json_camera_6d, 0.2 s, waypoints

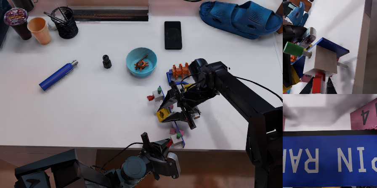R 70 70 825, -73 51 44, 32 84 -44, 34. L 82 156 806, 70 -45 56, 25 89 39, 12. Camera 843, -3 -46 -89
{"right": {"position": [0.070, 0.070, 0.825], "rotation": [0.598, 0.181, 0.781, 0.321, 0.839, -0.440], "gripper": 0.034}, "left": {"position": [0.082, 0.156, 0.806], "rotation": [0.673, 0.132, -0.727, 0.250, 0.885, 0.393], "gripper": 0.012}}

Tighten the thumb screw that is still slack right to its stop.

{"right": {"position": [0.070, 0.070, 0.825], "rotation": [0.596, 0.182, 0.782, 0.321, 0.839, -0.440], "gripper": 0.023}, "left": {"position": [0.081, 0.157, 0.806], "rotation": [0.676, 0.155, -0.721, 0.236, 0.881, 0.411], "gripper": 0.024}}
